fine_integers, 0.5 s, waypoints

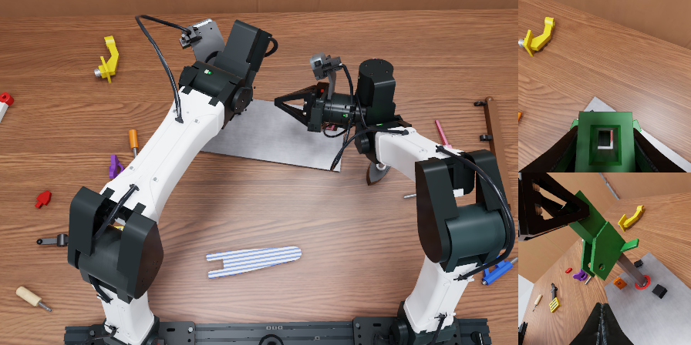R 432 -23 152, 25 95 -18, 71 -30 -64, 0. L 473 113 198, 64 29 -71, 42 -91 1, 32. Camera 27 32 912, 33 -1 -95, -2 -100 0
43217,-2268,15217,-17347,-5525,-8105,0,47285,11283,19774,-27089,-5936,-11116,3181

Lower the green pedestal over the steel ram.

43237,-2278,15231,-17347,-5527,-8121,0,47342,11329,19207,-27035,-5950,-11124,0
